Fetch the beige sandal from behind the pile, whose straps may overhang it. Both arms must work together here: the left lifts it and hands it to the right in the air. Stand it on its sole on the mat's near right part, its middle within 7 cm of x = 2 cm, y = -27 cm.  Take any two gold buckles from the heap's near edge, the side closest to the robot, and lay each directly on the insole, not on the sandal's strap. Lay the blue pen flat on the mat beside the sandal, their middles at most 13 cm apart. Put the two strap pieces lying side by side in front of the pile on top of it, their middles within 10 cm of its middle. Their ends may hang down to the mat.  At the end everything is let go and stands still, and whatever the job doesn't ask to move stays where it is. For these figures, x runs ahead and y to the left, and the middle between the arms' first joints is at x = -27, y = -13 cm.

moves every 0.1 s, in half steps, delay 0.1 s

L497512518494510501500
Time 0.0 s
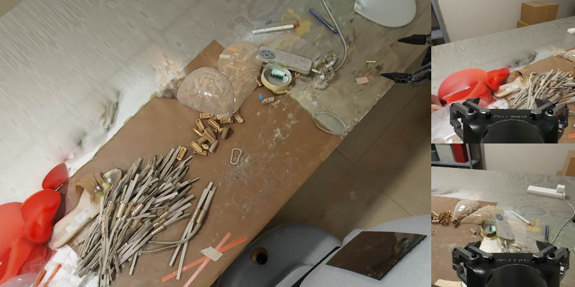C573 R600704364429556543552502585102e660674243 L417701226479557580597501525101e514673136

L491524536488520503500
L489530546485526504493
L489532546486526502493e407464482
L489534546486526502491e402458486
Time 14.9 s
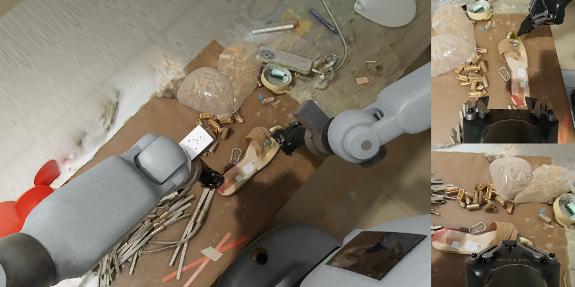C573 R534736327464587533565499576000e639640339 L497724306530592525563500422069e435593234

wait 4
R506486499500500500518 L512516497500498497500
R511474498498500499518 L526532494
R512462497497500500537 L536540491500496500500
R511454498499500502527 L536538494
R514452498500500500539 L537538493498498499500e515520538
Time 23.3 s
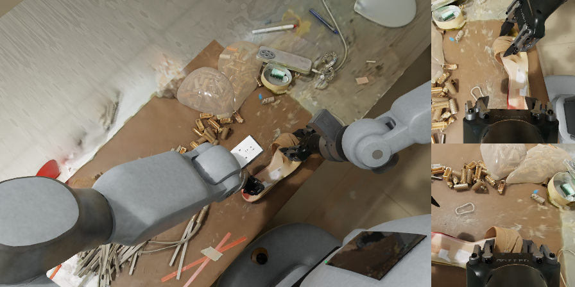C573 R546747326466588532566498575052e647642334 L520736304533592522557499418069e445599254

R500508500501500498519 L469504532500534507495
R499476502500500500517 L468504534500536507494e512500514
R499452504500500500506 L464504536503534507500e504510508
R494450518501492498500 L470502535501532506495
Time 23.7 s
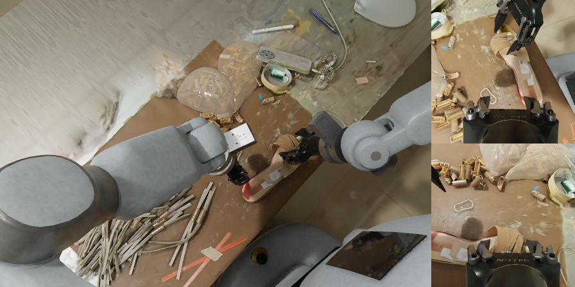C573 R546746325467589532566497575069e647642334 L515737309533594513534502406063e449597258

R490464527500482497500 L470504535501534506500
R491484543497474493491e516472499 L469504537503536507495e511514515
R491496553498468489491e508474503 L464504533501536508500e503526510
R492502563501466488487 L472502532501534506495
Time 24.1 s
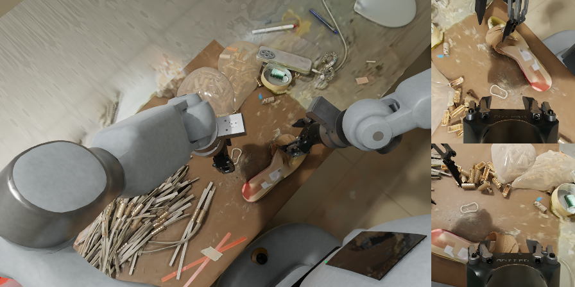C573 R545741329466591524552497585065e649636335 L509738315531595505507503400058e452598261

R490502565500466490492 L473502534501534506500
R493504564498466489489 L471504533500536507495e511528515
R493506564499466487492 L467504533500536507500e505538511
R490506562498466489489e435426552 L474504533500534503495
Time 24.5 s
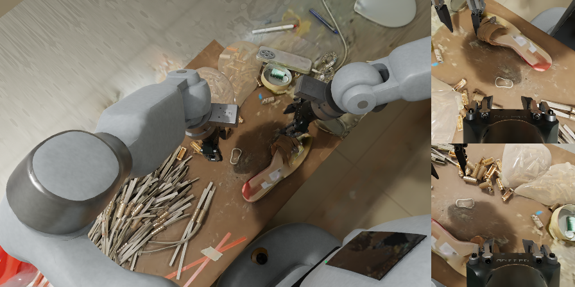C573 R542743339469594513527496596052e646631338 L504738320527596496480502402053e454602265

R493506564499464487492 L470504535501534506500
R497504569501464486489 L476506530501534508495e512534514
R495506558499468487493 L479510522500532507500e503544507
R496502544502482494500 L493506513500518500500
